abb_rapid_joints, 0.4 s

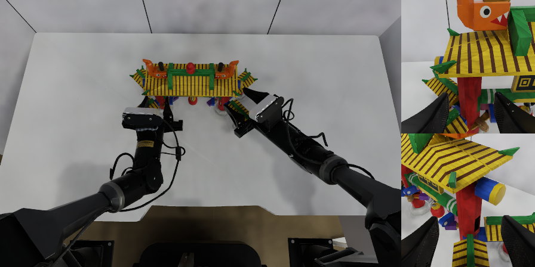R joints 16 100 -41 -35 -44 19, 401 -96 133, 72 64 -26, 67 -74 1, 64. L joints -46 99 -43 -60 -51 35, 393 113 142, 96 -4 -27, -5 -100 0, 46. Camera 121 4 750, 29 0 -96, 0 -100 0
T_ROB_R: MoveAbsJ [16.1,100.3,-40.8,-35.2,-43.9,18.7], vmax, fine, tool0;
T_ROB_R: g_MoveTo 63.7;
T_ROB_L: MoveAbsJ [-45.7,99.1,-43.5,-59.8,-51.0,35.3], vmax, fine, tool0;
T_ROB_L: g_MoveTo 45.9;

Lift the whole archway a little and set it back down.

T_ROB_R: g_MoveTo 63.4;
T_ROB_L: MoveAbsJ [-45.6,99.3,-43.7,-59.4,-52.1,34.3], vmax, fine, tool0;
T_ROB_L: g_MoveTo 46.9;
